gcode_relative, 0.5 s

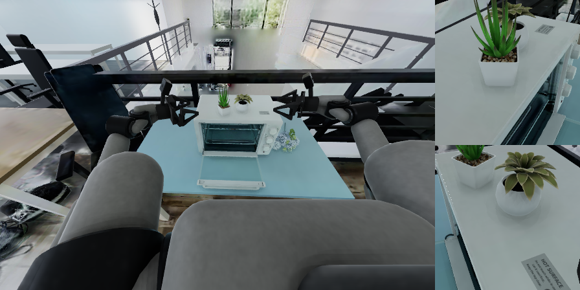R 559 -192 356, 43 87 -24, 90 -44 0, 89. L 528 170 360, 47 -87 -17, -88 -48 0, 90. Base. Camera 60 62 642, 68 1 -73, 0 -100 -1

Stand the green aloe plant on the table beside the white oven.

T2 G91 G1 X0.0 Y0.0 Z0.0 A0.0 B0.0 C0.0 S89.4
M100 (base) 12.8 0.0 0.0
